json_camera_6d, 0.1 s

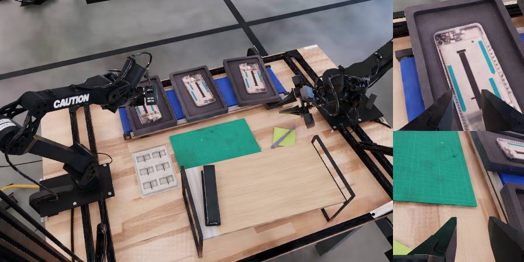R 292 -78 1050, -89 27 36, -16 -93 33, 23. L -210 -108 1027, 3 -7 100, 100 -9 -3, 19. Camera 894, 0 -60 -80
{"right": {"position": [0.292, -0.078, 1.050], "rotation": [-0.426, -0.235, -0.873, -0.155, -0.932, 0.327], "gripper": 0.023}, "left": {"position": [-0.210, -0.108, 1.027], "rotation": [-0.092, -0.993, -0.069, 0.995, -0.090, -0.032], "gripper": 0.019}}

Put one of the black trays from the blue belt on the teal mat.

{"right": {"position": [0.292, -0.078, 1.050], "rotation": [-0.424, -0.237, -0.874, -0.154, -0.932, 0.328], "gripper": 0.022}, "left": {"position": [-0.237, -0.114, 1.052], "rotation": [-0.220, -0.976, -0.007, 0.968, -0.219, 0.123], "gripper": 0.019}}
